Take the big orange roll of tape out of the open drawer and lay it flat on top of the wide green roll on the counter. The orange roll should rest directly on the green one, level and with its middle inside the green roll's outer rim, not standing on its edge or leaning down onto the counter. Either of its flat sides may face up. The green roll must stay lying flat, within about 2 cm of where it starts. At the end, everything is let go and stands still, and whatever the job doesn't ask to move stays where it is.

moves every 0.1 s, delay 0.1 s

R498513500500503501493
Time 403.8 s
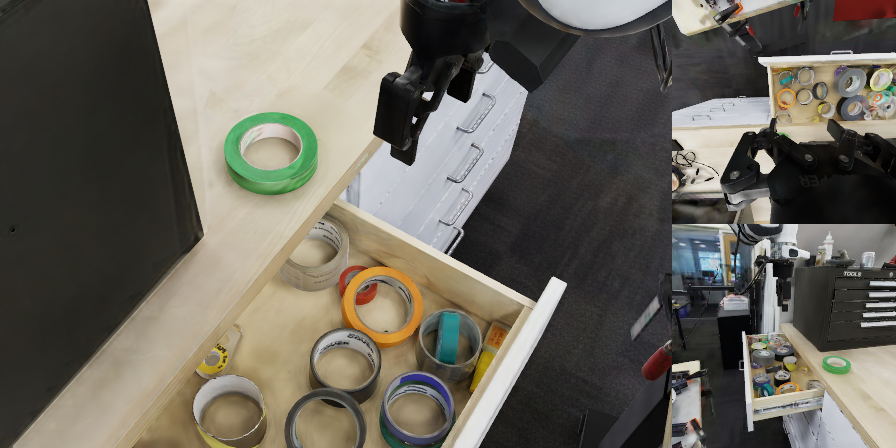C555 R519629366500600500441500419083e626526326

R495526499501506502493
R493540499501510503489
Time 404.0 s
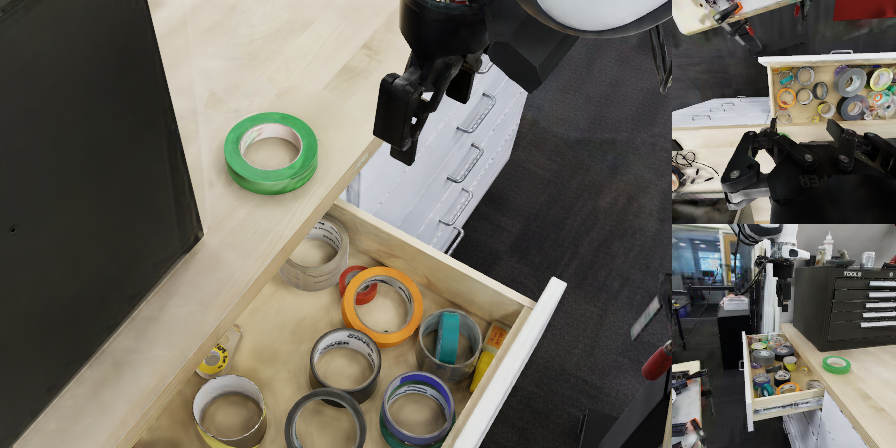C555 R518630366499600500440499420076e625526326

R492549498502513503495
R492552497502514503500
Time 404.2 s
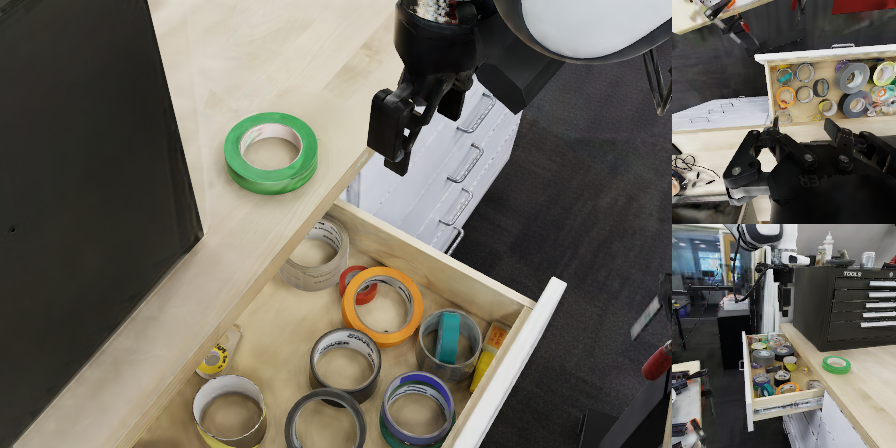C555 R516637366497600501436499423070e622526327

R493552498502516503495
R493551500503517504495
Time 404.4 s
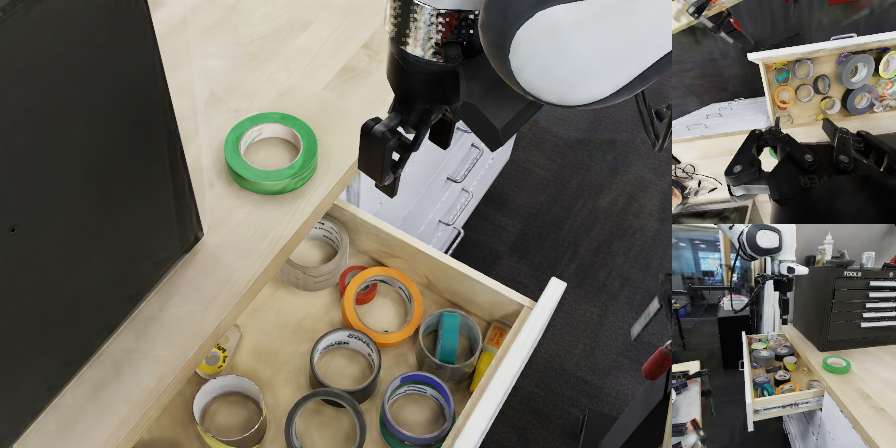C555 R515643365496600501432498427070e620526328

R494549502503517504495
R495548504504518504494
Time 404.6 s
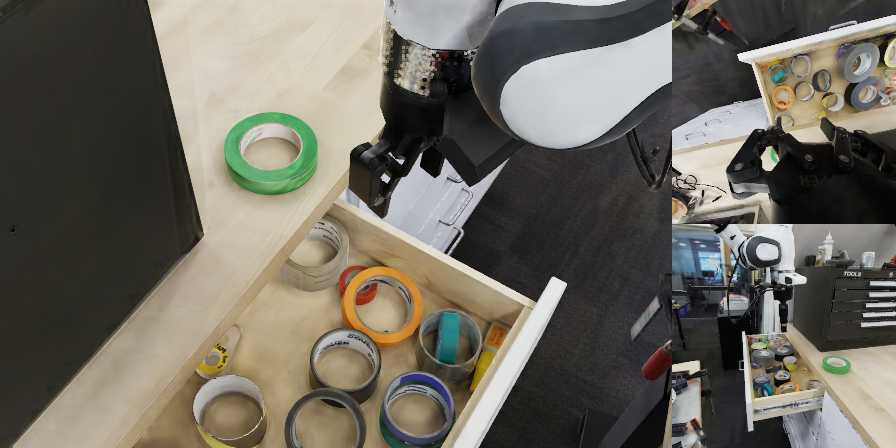C555 R514650364494600502426497433065e615526330

R495548505504518504494
R495545505504517503495
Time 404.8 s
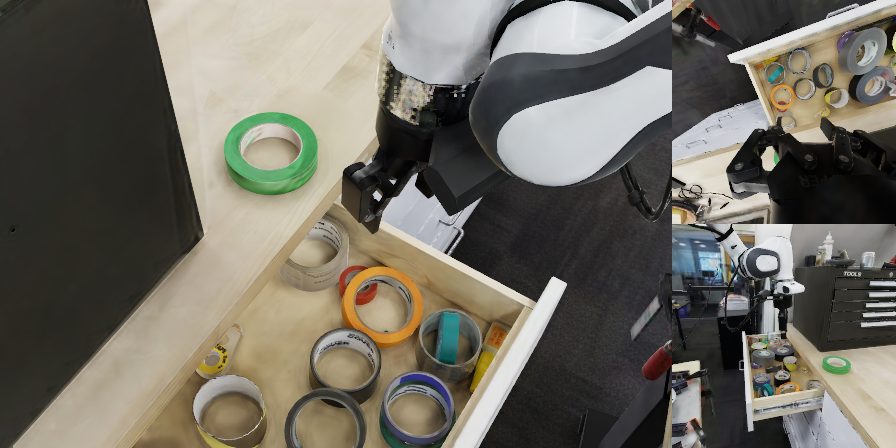C555 R512659364491600504419496441059e610527332

R494546504504517503494
R493547504503518504494
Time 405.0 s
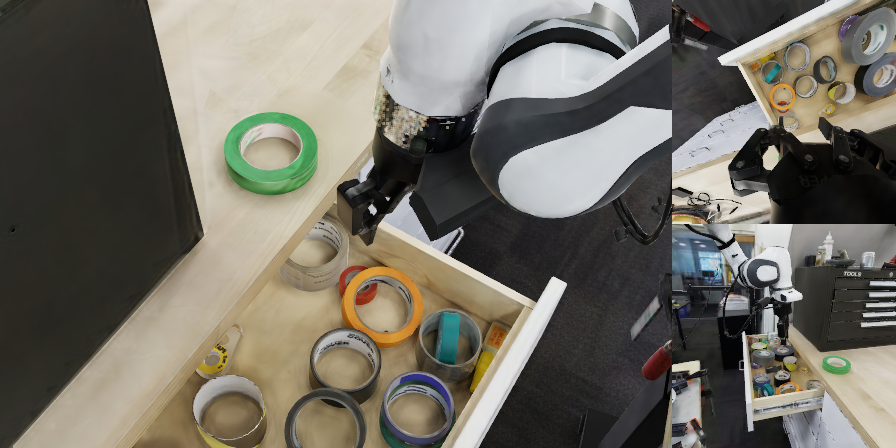C555 R512664365490599506416495446059e606528333

R493546504503517504495
R494548504502517504495
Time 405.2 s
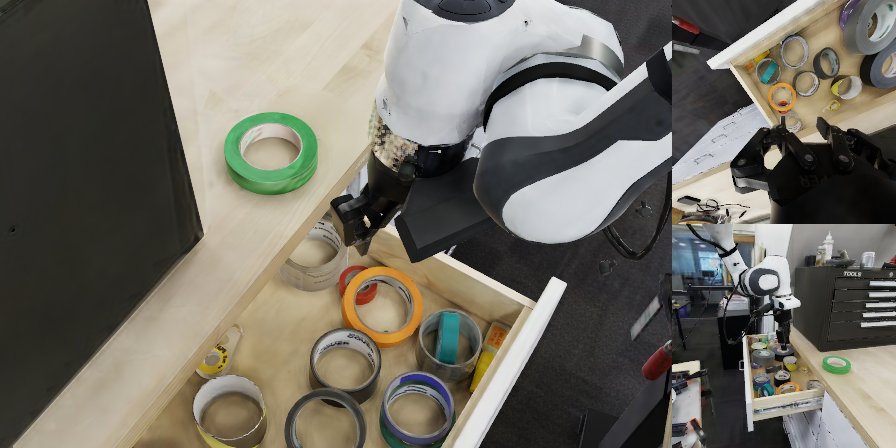C555 R510671365489599509412494453053e601530336

R494549506502517504495
R493550507503517504500
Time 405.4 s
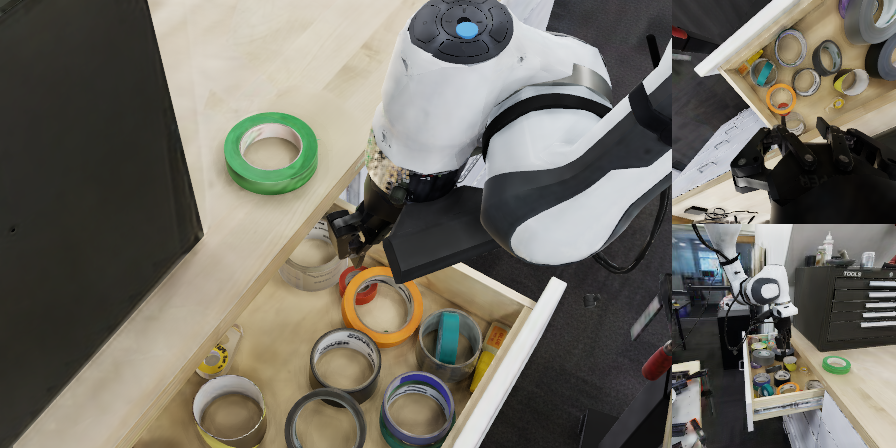C555 R509679365488599511407493463048e594533339

R490550507503516504494
R488550507503515504494
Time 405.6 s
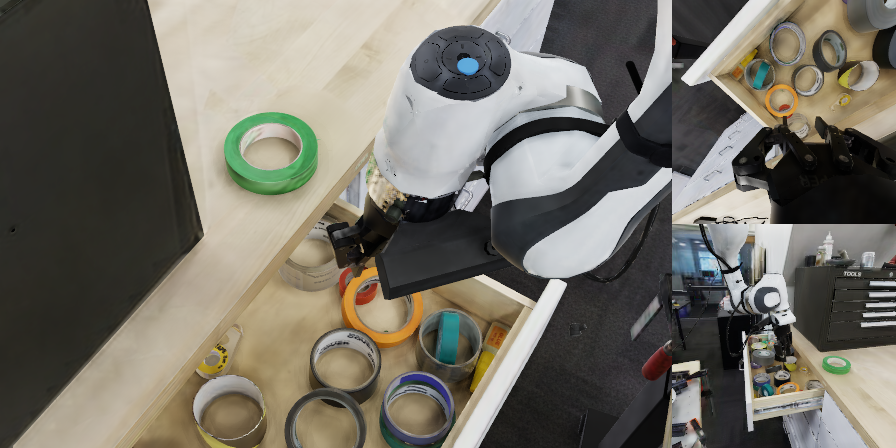C555 R509686366487598513405491470047e588536341

R488546507502513503500
R489538507502510503500
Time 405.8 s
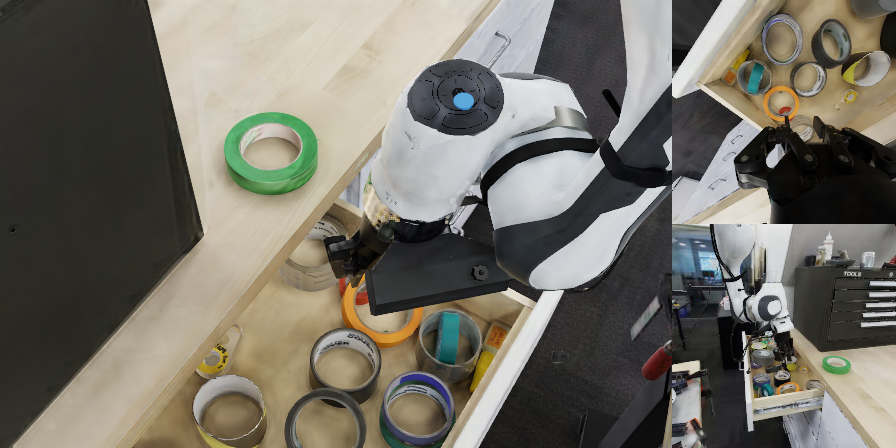C555 R508692366486598514404490476042e583539341

R490532508502507502495
R491526509502504501495
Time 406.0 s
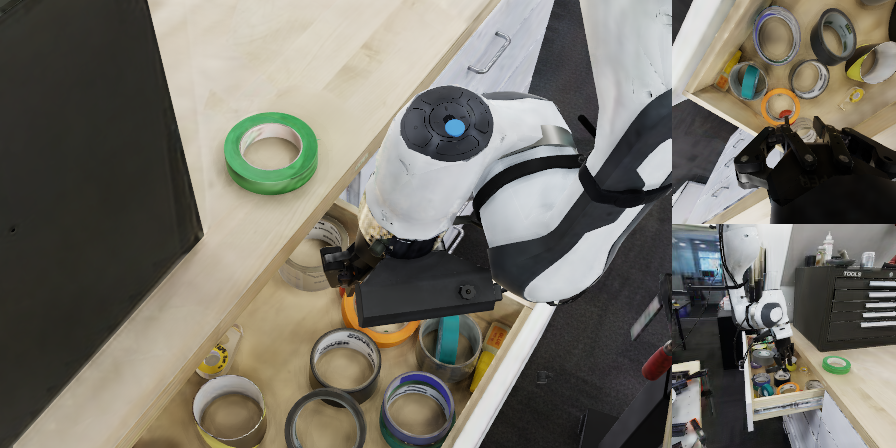C555 R507697366486598515403489481041e577543340

R493521508502503501500
R494517508
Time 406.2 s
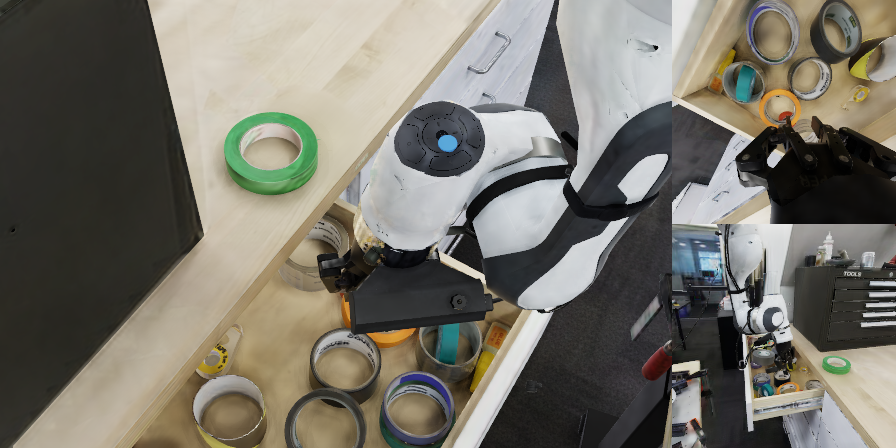C555 R506701367486598516402489483037e573546340

R495514506
R496513505
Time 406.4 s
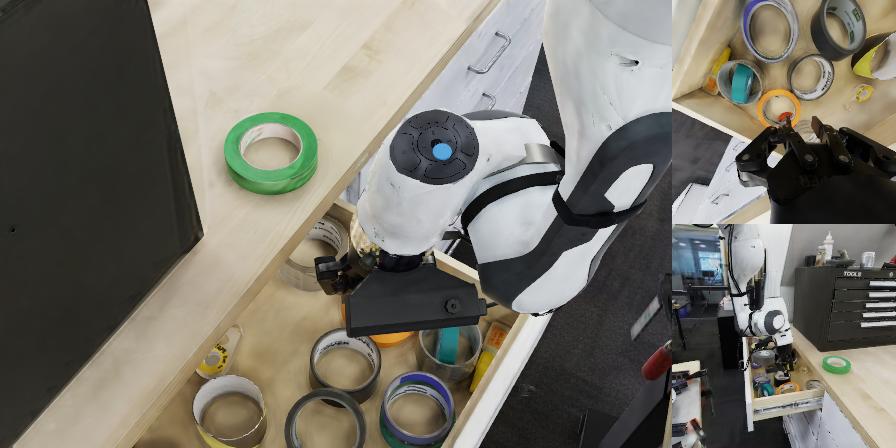C555 R506704368486598517402489483037e571548339

R497511505
R497511505
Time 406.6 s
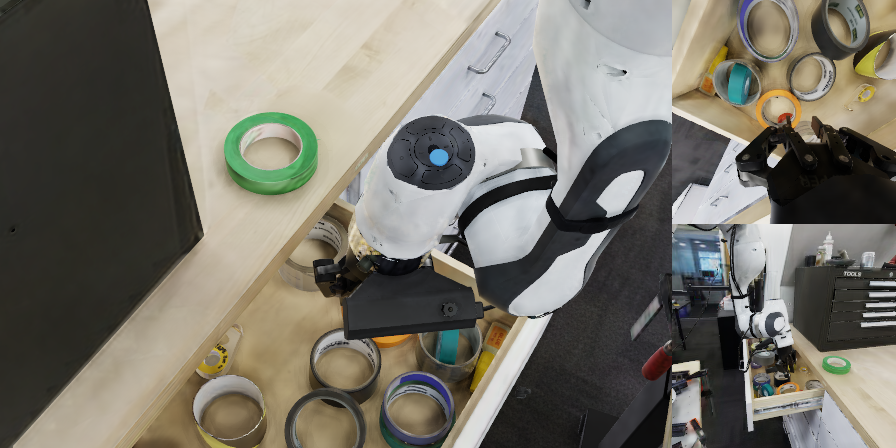C555 R505706368486598517402488484037e569550339

R497510505501501501500
R498508504
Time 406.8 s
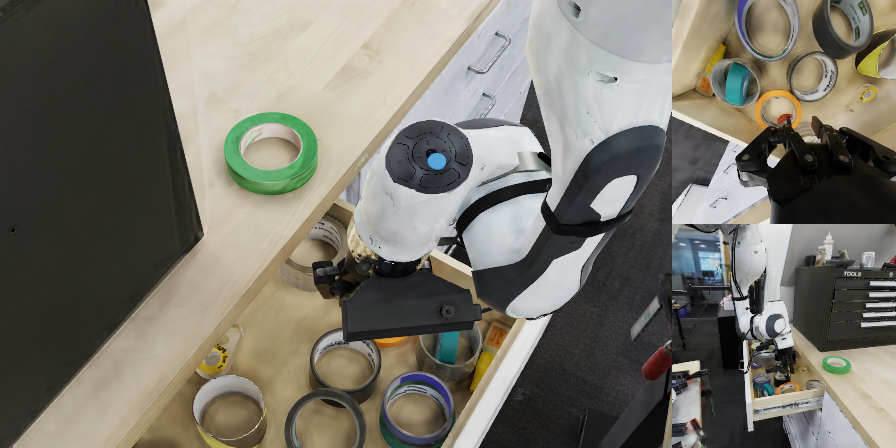C555 R505707368486597517402488484037e568551339

R498506503
R499503503
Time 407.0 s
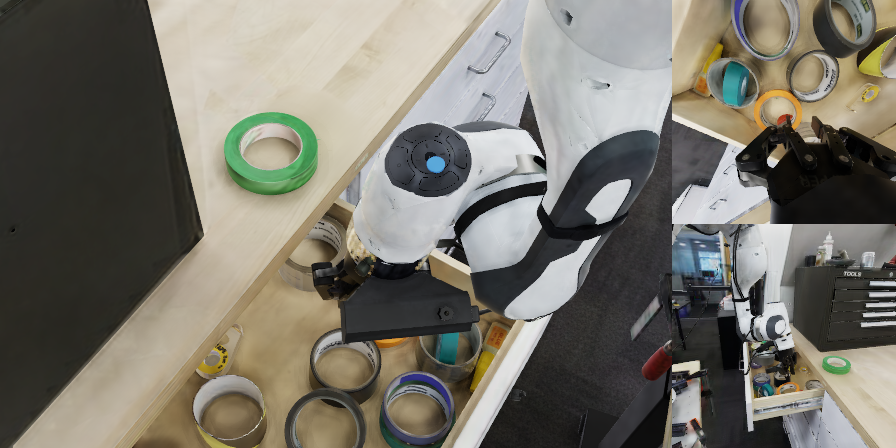C555 R505708369485597517402488484037e567552339

R499501503
R499500503
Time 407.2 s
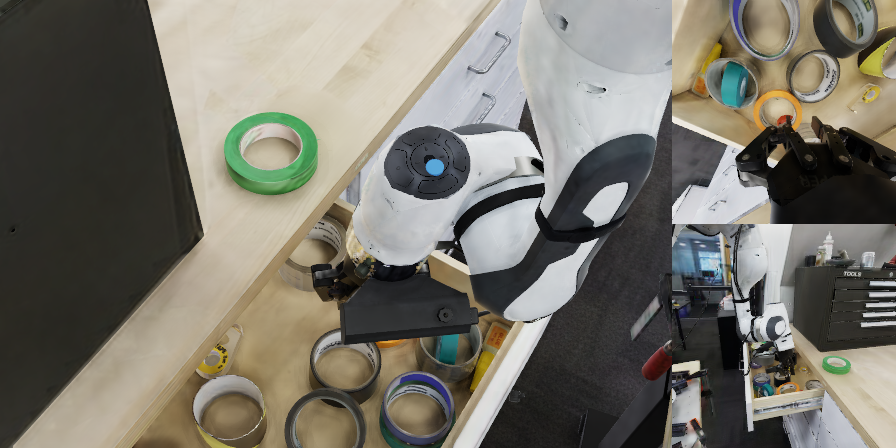C555 R505709369485597517402488484037e567552339

R500500503
hold
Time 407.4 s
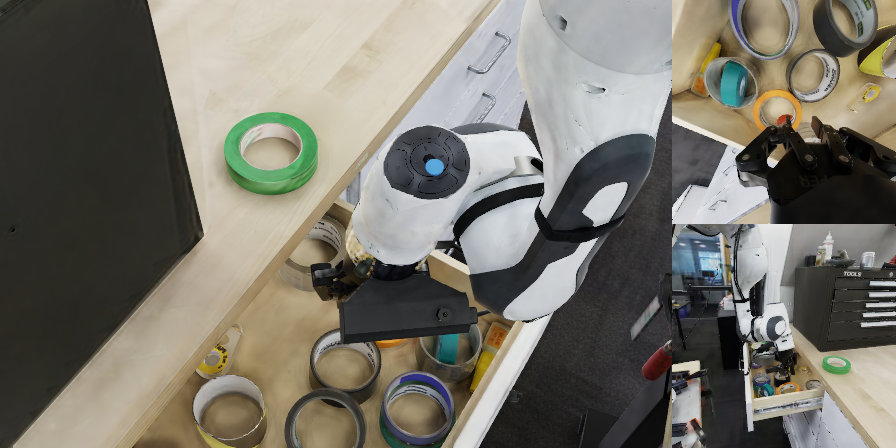C555 R504709369485597517402488484037e566552339

hold
hold
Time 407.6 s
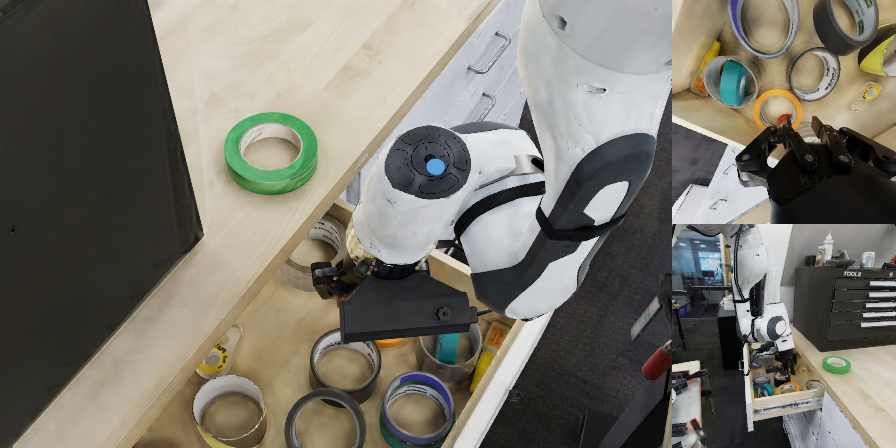C555 R504709369485597518402488484037e566552339

hold
hold
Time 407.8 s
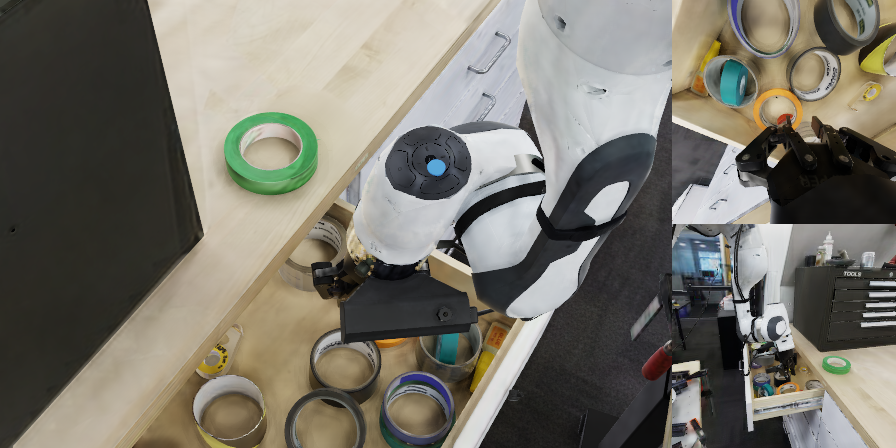C555 R504709369485597518402488484037e566553339

hold
R499509502
R498516503501501501500
R497522505
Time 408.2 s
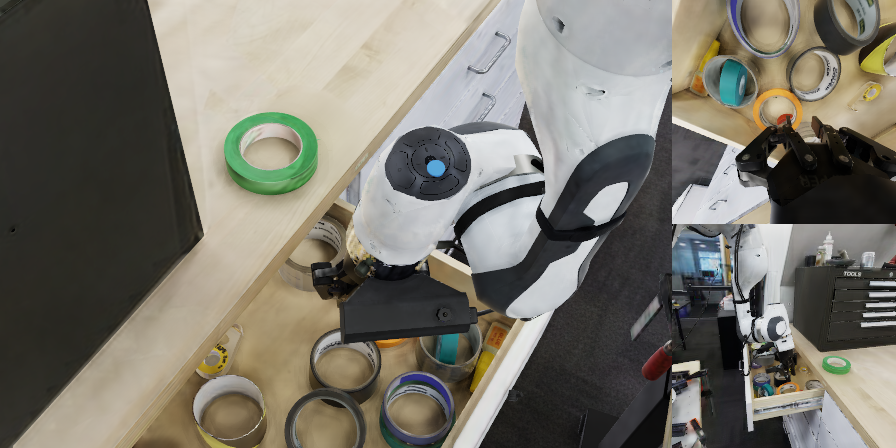C555 R504709370485597518402487484037e566553338

R497519503
R496518503
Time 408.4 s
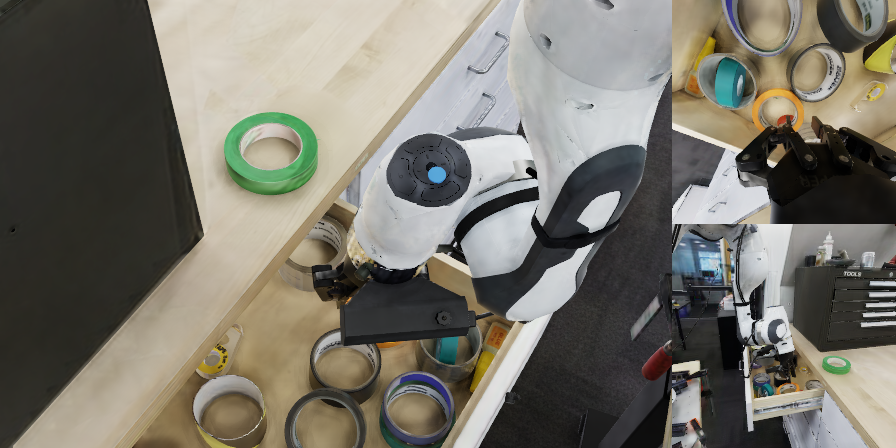C555 R504713370484597519402487485037e563556338

R496514503
R496512504
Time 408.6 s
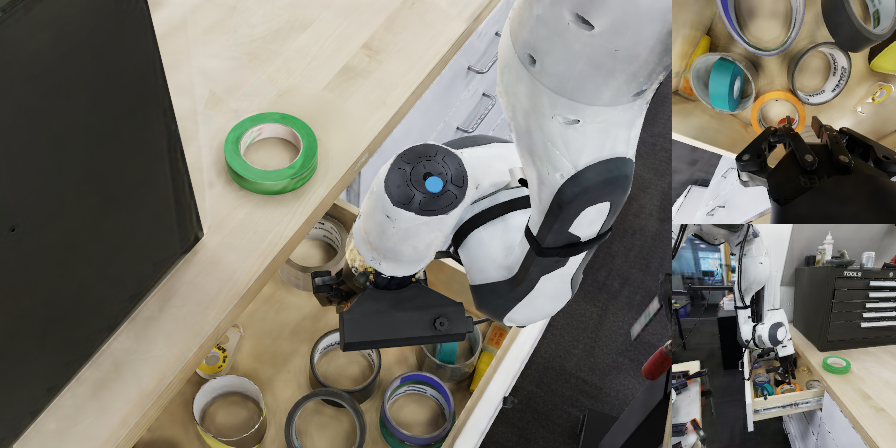C555 R504715370484597519402487484037e562558337

R497511504501500501500
R497511503
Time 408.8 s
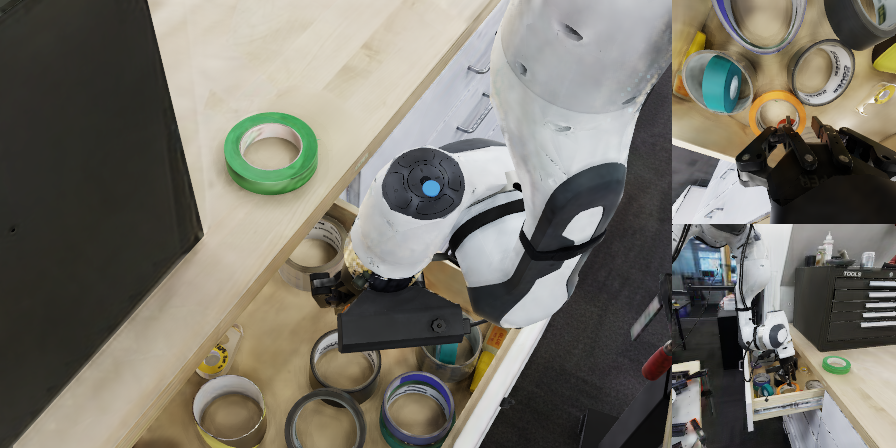C555 R503717371484597519402487484037e560560337

R497511503
R497511502
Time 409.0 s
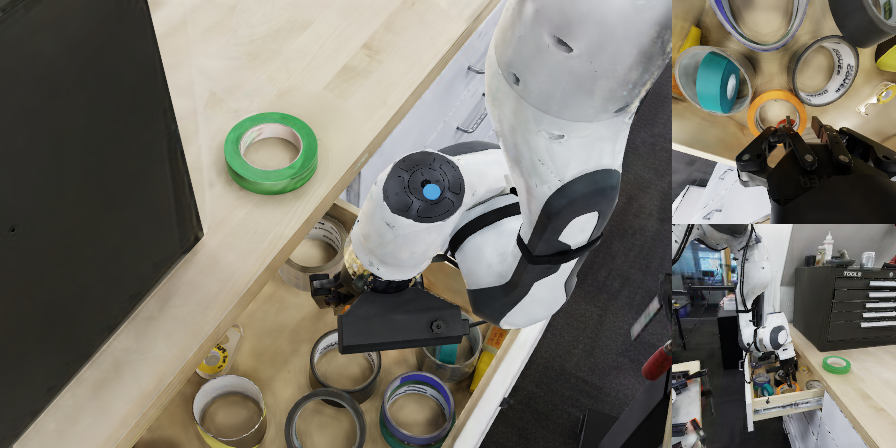C555 R503718371484597519402487484037e559561337

R498508502
R498505502500502500463
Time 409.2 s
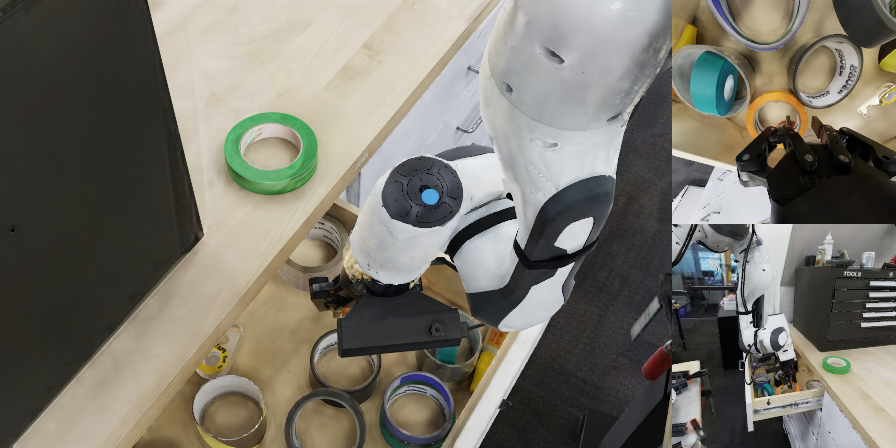C555 R503720371484597519402487483037e558563337

R499502502500502500463
R499501501500502500465
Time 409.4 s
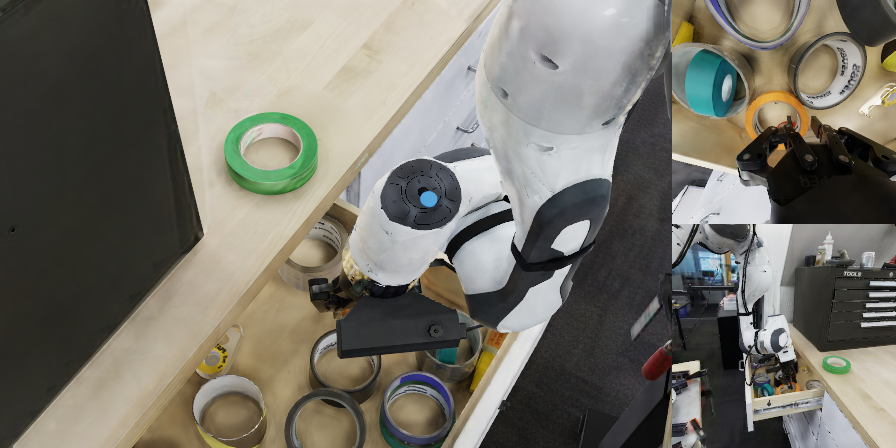C555 R503720372484597519402487483024e558563337

R500500501500502500475
R500500500500502500480
